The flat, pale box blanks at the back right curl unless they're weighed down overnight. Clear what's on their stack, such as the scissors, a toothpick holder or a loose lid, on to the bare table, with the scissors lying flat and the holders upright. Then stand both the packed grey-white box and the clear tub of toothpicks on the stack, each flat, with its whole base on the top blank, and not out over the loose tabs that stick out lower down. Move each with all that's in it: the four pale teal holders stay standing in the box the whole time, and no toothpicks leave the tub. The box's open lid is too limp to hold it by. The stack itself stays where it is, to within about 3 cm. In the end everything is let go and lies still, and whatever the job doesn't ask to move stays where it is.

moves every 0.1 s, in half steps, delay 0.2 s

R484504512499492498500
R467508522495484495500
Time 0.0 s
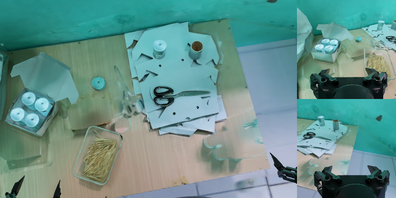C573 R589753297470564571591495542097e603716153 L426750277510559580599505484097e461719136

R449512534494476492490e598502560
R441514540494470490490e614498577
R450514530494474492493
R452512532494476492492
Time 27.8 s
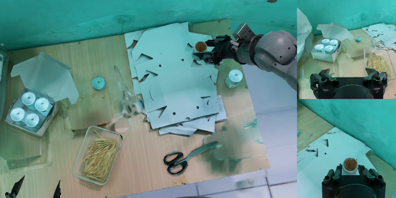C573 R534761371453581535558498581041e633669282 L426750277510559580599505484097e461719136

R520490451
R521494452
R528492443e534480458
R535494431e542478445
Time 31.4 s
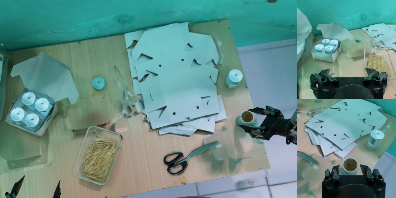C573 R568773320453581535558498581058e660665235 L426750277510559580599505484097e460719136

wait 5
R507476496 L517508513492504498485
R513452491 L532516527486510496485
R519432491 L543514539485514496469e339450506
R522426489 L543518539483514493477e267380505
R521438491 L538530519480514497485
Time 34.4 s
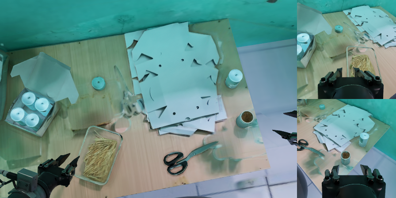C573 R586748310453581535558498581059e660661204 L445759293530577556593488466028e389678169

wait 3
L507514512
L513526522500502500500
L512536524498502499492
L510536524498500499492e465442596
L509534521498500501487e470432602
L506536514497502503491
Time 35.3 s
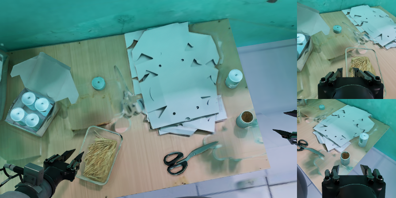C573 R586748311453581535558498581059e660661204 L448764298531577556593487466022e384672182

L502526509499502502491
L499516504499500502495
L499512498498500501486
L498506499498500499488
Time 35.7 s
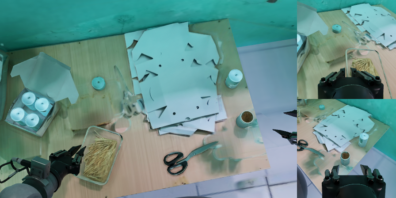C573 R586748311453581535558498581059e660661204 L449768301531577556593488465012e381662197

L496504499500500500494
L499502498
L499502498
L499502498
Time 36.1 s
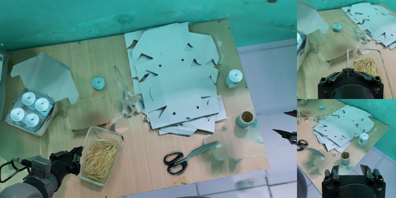C573 R586748311453581535558498581059e660661204 L449769301531577556593488465002e381661199

L499488498
L499474498
L503462503
L506454510
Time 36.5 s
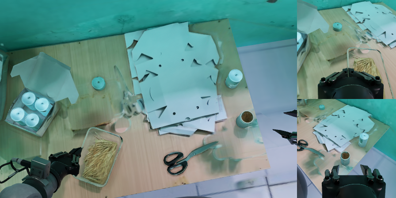C573 R586748311453581535558498581059e660661204 L449768299530579554593488466002e381664195

L504468509
L504484507
L503494505
L501494504
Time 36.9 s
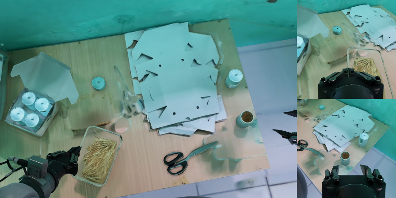C573 R586748311453581535558498581059e660661204 L449763300530578555593488466002e382669187

L501494504
L501494504
L501496502
hold
Le498494506
Le498492506
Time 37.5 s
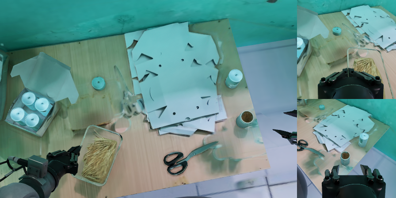C573 R586748311453581535558498581059e660661204 L449763300530578555593488465002e382669187

hold
hold
hold
hold
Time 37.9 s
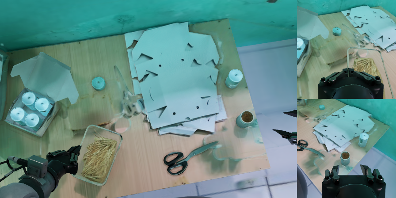C573 R586748311453581535558498581059e660661204 L449762301530577556593488465002e382667189

L513494522500496500498
L526490542500492500498
L535488553499492502498
L537492554498490501498
L535492553499492502498
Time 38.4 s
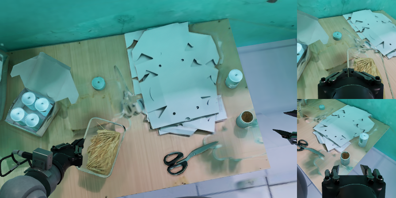C573 R586748311453581535558498581059e660661204 L454760308528577557595487471002e382658205

L536492558501490502498
L538492558500490500498
L539490556500492500498
L534492559502490501498
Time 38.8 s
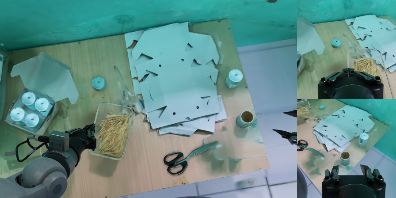C573 R586748311453581535558498581059e660661204 L460759317523578558597488478002e385649227

L539494562502488501498
L537494560500490500498
L537496560500490500498
L536496564502488501498
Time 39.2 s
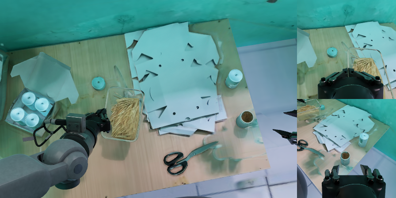C573 R586748311453581535558498581059e660661204 L468757329519578560598488485002e392647244

L537498560502490501498
L537498562502490501498
L536500564500488500498
L537498562500488500498
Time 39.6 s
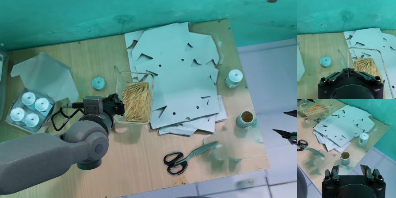C573 R586748311453581535558498581059e660661204 L475757340514578561599488493002e401648257

L536498564502488501498
L538498564502488501498e547524548
L537498562502490501498e545526541
L537498562501488498498
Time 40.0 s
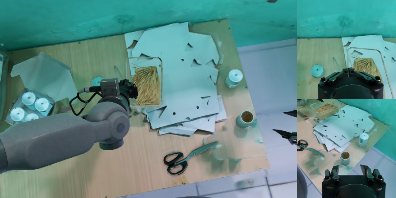C573 R586748311453581535558498581059e660661204 L483757352509578562599488501002e411650268

L539500562500488500498
L537498562502488501498
L537498562502488501498
L536500564501486498498
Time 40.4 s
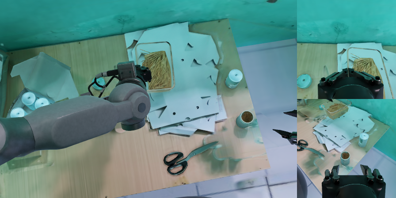C573 R586748311453581535558498581059e660661204 L492757364503578563599489509002e423654277

L537500562501488498498
L529508554500490500498
L521516543500490500498
L518516534500492500498e528546512
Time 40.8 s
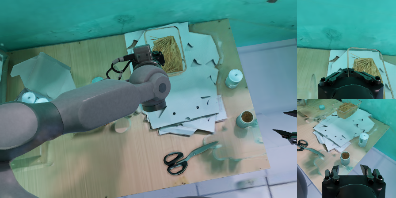C573 R586748311453581535558498581059e660661204 L499757375499578563598488517002e433659283

L513514528500494500498e519544507
L511512520
L507512512
L502514507
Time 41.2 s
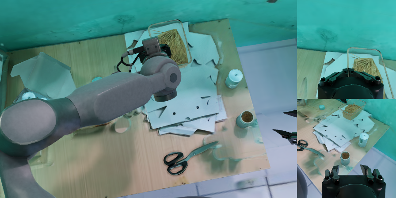C573 R586748311453581535558498581059e660661204 L502760380496578563597488521002e439664286

L501516502
L501514502
L501514502
L501514502
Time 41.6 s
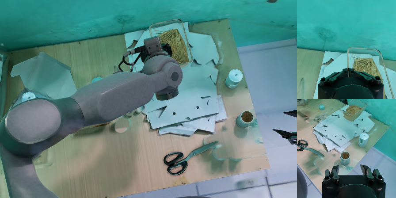C573 R586748311453581535558498581059e660661204 L503762381496578563597488521002e440666286

L501514502
L499510502502498501514e500516500
L500504500502498501514e498514499
L501502498500500500512
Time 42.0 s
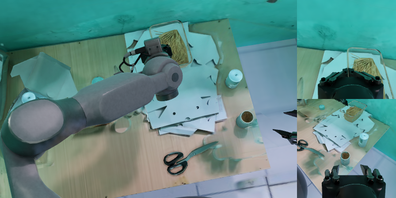C573 R586748311453581535558498581059e660661204 L503764382496578563597488521002e441668286

L500502500
L498504499
hold
hold
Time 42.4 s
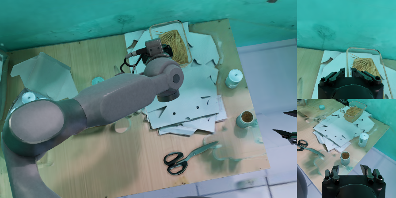C573 R586748311453581535558498581059e660661204 L503764382496577563597488521015e441669286

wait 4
L502482484
L503462468
L501440451498506499500
L500432438496512501500
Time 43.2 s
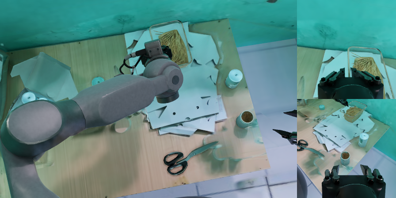C573 R586748311453581535558498581059e660661204 L502763380495577563597489521015e439668285

L475456439495516503500
L459482445493518502500
L439498450493516504500
L466496472497510503500
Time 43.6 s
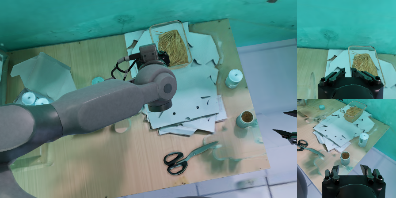C573 R586748311453581535558498581059e660661204 L497753368500580560599490512015e428659281

L468500473497510503500e461498475
L456502465495514503500e448496463
L434504459495512503500
L464502473498508501500
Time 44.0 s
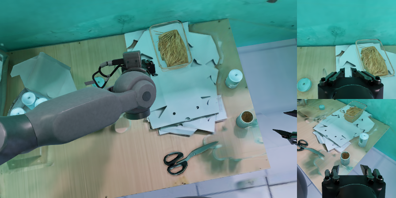C573 R586748311453581535558498581059e660661204 L490753363503581558600493505015e419657275

L464502472495510503500
L453500466495514503500
L431502463495512503500
L462504473497508503500
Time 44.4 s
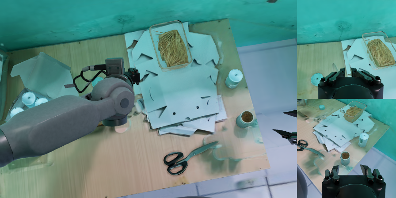C573 R586748311453581535558498581059e660661204 L480753357506583555600494497015e409655267

L462502473497508503500
L453500466495514503500
L432502461495514503500
L461502475498508501500
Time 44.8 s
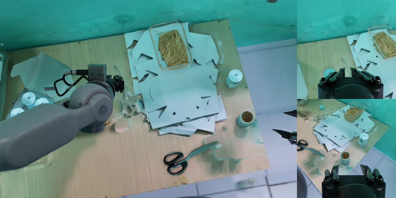C573 R586748311453581535558498581059e660661204 L471754351509585553599496490015e401653259

L462502473497508503500
L453502466495514503500
L434504461495512503500
L459502476497506503500
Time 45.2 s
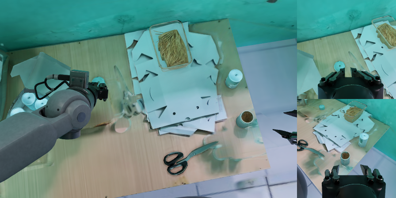C573 R586748311453581535558498581059e660661204 L461755345512586549598498481015e395652249

L463500475497508503505
L453500468495514503505
L432504461493512502500e480480445
L458502478498506501500e493472473
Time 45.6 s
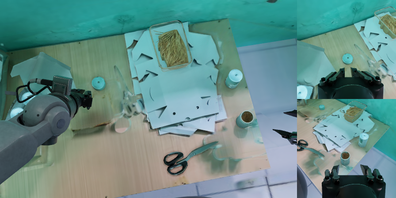C573 R586748311453581535558498581059e660661204 L450755338514588545596499472018e389651239

L456500480497508503500
L449502467495514503500
L431502463495512503500
L456502478498506501500e497478474
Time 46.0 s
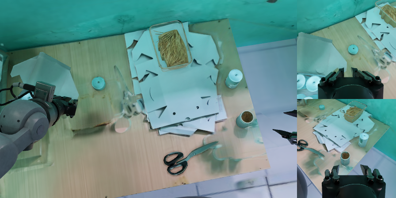C573 R586748311453581535558498581059e660661204 L442756333516589542594500466019e387648232

L460502481497506503500e500470484
L455500475497510503500
L448502471497508503500
L459502476498506501500e501478482
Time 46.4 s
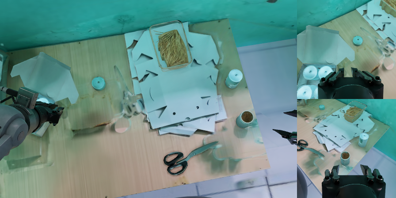C573 R586748311453581535558498581059e660661204 L431756327517591538591500458019e385645224

L475500487498506501500e508466500
L474500491497504503500
L477500492499504502500
L482500491e510472503
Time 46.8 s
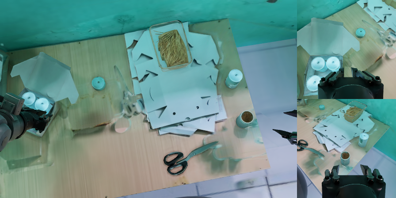C573 R586748311453581535558498581059e660661204 L424757323518592535589500454019e385642221

L486500492500502500500e513460512
L485498494
L487500494498502501500
L489500495e513472514
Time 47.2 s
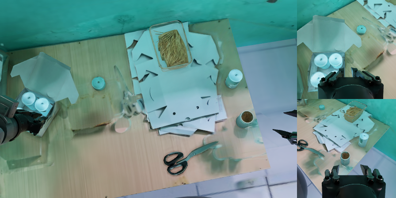C573 R586748311453581535558498581059e660661204 L422757321518592535588500453019e386638221

L488498497499502502500e516464517
L488498497
L494500498
Le505490505
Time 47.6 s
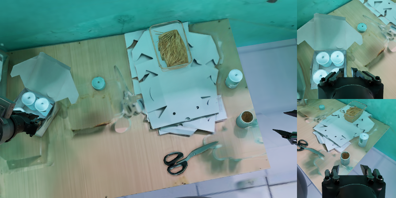C573 R586748311453581535558498581059e660661204 L420757320518592534587501451019e388634223

Le505490505
hold
hold
hold
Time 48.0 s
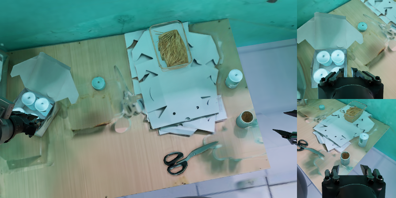C573 R586748311453581535558498581059e660661204 L419757320518592534587501451019e389633224

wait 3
L502514507500502500500
L506530514
L506540514
L506538516e514504547
L504534516500502500492e515504544
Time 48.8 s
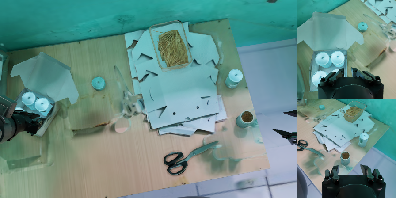C573 R586748311453581535558498581059e660661204 L420761322519592534587501451019e390633228

L503532511499502502492
L502524507499500502492
L505514505
L501506504500500500488
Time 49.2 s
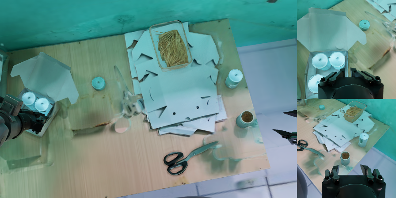C573 R586748311453581535558498581059e660661204 L421767324518592533587501450012e392634235

L500504500500500500489
L500500500500500500495
hold
hold
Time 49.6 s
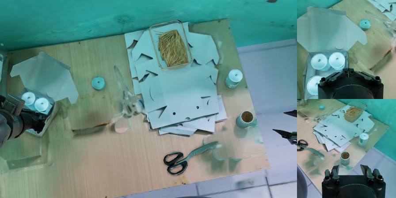C573 R586748311453581535558498581059e660661204 L421768325518592533587501450001e392635236

hold
L502488501
L502474501
L501462502
L500462500
L500478500
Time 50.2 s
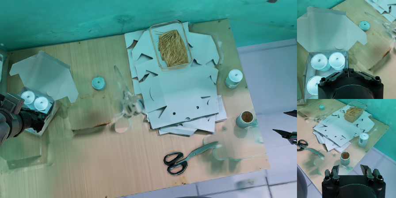C573 R586748311453581535558498581059e660661204 L421765325518593533587501450001e392634235

L500494500
hold
hold
L525492492500506500499
